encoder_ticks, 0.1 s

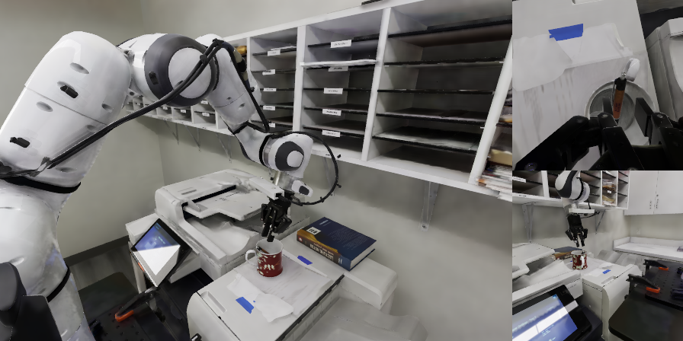R joints -12 34 9 -101 -1 114 12, 554 -24 142, -37 10 -92, 28 96 0, 30. Camera 10 -467 616, 70 63 -33, 67 -74 -1
1907,2430,2150,894,2039,3346,2179,30

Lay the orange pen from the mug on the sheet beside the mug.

1911,2438,2149,903,2040,3344,2189,29
